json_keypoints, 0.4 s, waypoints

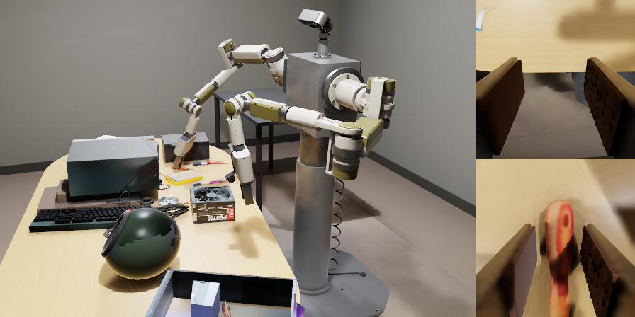R 441 -567 25, 30 -23 -93, -59 -80 1, 28. L 417 317 224, -16 4 -99, -17 -98 -1, 40. Camera 944 1677 888, -32 -88 -34, -94 34 0
{"right": {"points": [405.3, -539.8, 136.3, 455.3, -547.4, 24.9, 426.6, -586.3, 25.1]}, "left": {"points": [436.6, 312.0, 342.3, 412.1, 287.7, 223.6, 422.5, 346.5, 224.4]}}

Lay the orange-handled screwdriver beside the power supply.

{"right": {"points": [407.8, -542.5, 128.2, 449.3, -561.6, 16.8, 437.4, -577.7, 16.9]}, "left": {"points": [435.1, 310.1, 342.3, 410.9, 285.9, 223.5, 421.0, 344.5, 224.4]}}
